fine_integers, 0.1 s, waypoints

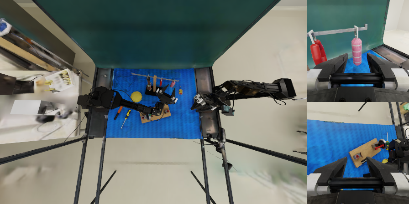R -96 -254 269, -48 54 -69, 19 84 51, 44. L 67 -119 226, 88 -48 0, -48 -88 -2, 40. Camera -158 7 802, 20 0 -98, 1 -100 0
-9641,-25365,26913,-558,-24781,-7703,4447,6703,-11941,22585,19414,-5173,19500,4026

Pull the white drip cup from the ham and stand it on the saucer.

-9641,-25364,26916,-603,-24772,-7734,4530,4696,-10650,22790,19449,-5133,19419,4122
